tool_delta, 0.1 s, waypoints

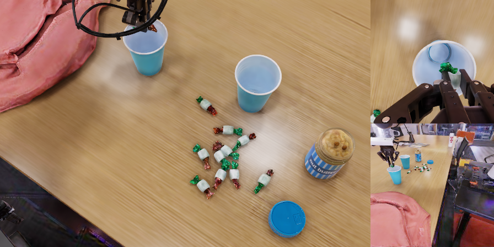R -87 769 594, 0 100 0, 31 0 95, 18. Camera 921, 0 91 42, 100 0 0

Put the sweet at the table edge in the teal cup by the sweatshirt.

R499498505500499499482
